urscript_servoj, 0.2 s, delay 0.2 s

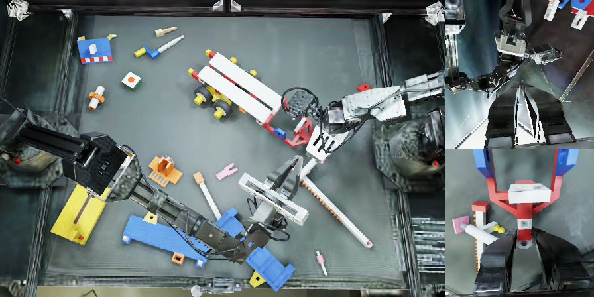R joints 0 -13 51 -4 46 41, 5 -229 51, 6 8 -100, 80 -60 0, 19. L joints -27 55 -34 98 86 55, -82 -148 189, 82 -56 10, 57 80 -22, 0. Camera -362 5 993, 35 0 -93, 1 -100 0
servoj([0.0053, -0.2259, 0.8963, -0.0763, 0.8110, 0.7102]) # right
rq_move(175) # right
servoj([-0.4767, 0.9606, -0.5985, 1.7036, 1.5009, 0.9627]) # left
rq_move(255) # left

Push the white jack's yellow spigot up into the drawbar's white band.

servoj([0.0064, -0.2152, 0.9033, -0.0771, 0.7958, 0.7039]) # right
rq_move(255) # right
servoj([-0.4731, 0.9561, -0.5842, 1.7044, 1.4951, 0.9529]) # left
